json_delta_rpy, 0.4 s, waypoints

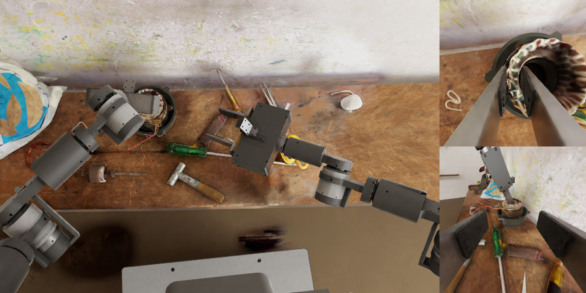R 496 -37 150, 48 84 -25, 86 -50 -1, 64. L 603 171 86, 38 -8 -92, -22 -98 -1, 15. Camera 76 0 1195, 33 -3 -94, -10 -100 0

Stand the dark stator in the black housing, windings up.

{"right": {"position": {"x": 0.0, "y": 0.1, "z": 0.2}}, "left": {"position": {"x": 0.5, "y": -1.2, "z": -1.9}, "rotation": {"roll": -0.2, "pitch": -0.3, "yaw": 0.0}, "grip": 0.47}}
